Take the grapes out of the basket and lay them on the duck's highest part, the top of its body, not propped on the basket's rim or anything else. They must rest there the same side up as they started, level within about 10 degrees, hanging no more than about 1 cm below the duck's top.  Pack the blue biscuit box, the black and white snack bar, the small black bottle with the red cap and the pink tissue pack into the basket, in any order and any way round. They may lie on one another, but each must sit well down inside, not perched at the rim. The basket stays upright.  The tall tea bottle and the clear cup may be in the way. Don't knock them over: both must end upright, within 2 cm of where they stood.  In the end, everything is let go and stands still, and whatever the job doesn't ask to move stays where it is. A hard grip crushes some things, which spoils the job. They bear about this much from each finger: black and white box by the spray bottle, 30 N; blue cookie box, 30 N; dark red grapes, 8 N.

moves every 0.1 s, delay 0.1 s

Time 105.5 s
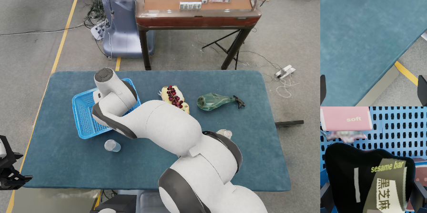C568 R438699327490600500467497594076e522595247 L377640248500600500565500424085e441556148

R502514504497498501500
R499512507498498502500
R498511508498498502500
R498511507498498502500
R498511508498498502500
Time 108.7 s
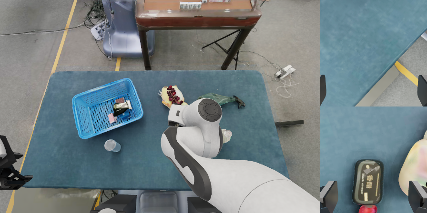C568 R522682298484597516525489596067e551550202 L377640248500600500565500424085e441556148

R523545491503510504500
R508540499502506503500
R499529506501503503500
R495519509501501503500
R494512510
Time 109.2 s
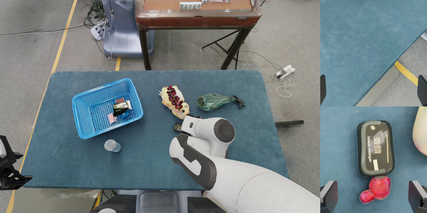C568 R532694292484597521537486592067e552551206 L377640248500600500565500424085e441556148

R493507510
R494506511
R494506511
R494506511
R494506511
R494506511
R494506511
R494506511
R495507509
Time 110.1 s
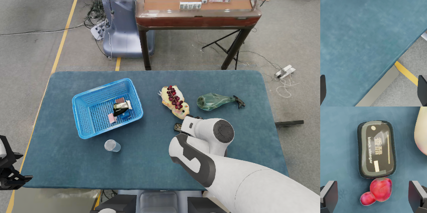C568 R531695293484596521537486592067e552552207 L377640248500600500565500424085e441556148

R497507507
R500506504
R501503502
R501501501
hold
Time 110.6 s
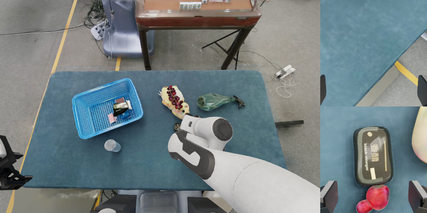C568 R530696294482596521537487592067e553553211 L377640248500600500565500424085e441556148

hold
hold
R499507502500503502500
R499513504499505503500
R497522506498507505500
R496530508497508506500
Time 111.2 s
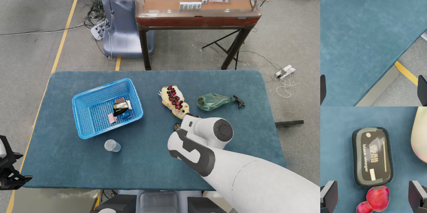C568 R530698295481596522541488590067e554554214 L377640248500600500565500424085e441556148

R495532509498506505500
R494533510498504503500
R494528509
R493523508
R494517507
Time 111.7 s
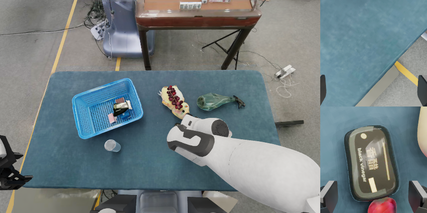C568 R529708297478595521546492588067e557559224 L377640248500600500565500424085e441556148

R495513506
R496508505
R497504503
R497502502
R498500502
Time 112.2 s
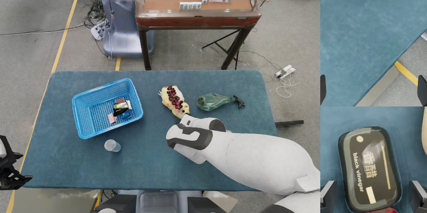C568 R528712298478595520547493588067e558563229 L377640248500600500565500424085e441556148

R498500502
R498500502
R498500501
R498500501
R498500501
R498500501
R498500501
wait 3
R503501501
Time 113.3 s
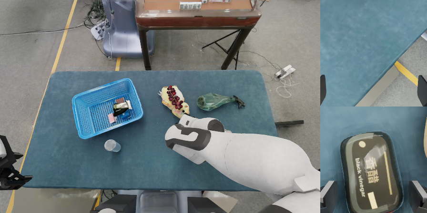C568 R527712298478595521546492588067e558563229 L377640248500600500565500424085e441556148

R502501501
hold
hold
hold
hold
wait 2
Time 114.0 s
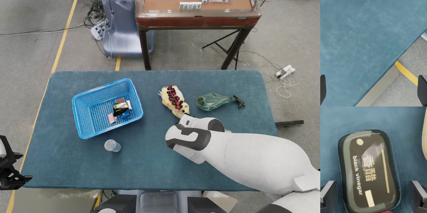C568 R528712298478595521545491589067e558563229 L377640248500600500565500424085e441556148

R500500499500501501478
R500500499500500501478
R500500500500500501480
R500500500500500501494
R500500499500500501494
